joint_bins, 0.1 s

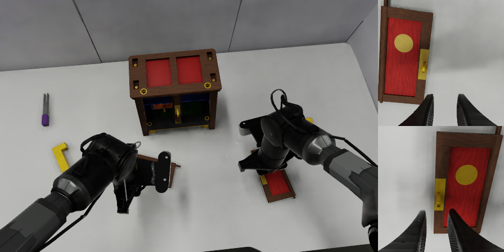R joints 21 113 -70 -2 63 10, 302 -200 63, -15 -5 -99, 17 -98 3, 20. L joints -34 106 -70 2 58 63, 287 119 99, -2 2 -100, -99 14 3, 21. Camera 156 6 760, 37 -4 -93, -9 -100 1

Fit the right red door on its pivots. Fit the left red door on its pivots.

128 128 128 128 128 128 52 124 133 125 134 129 124 52
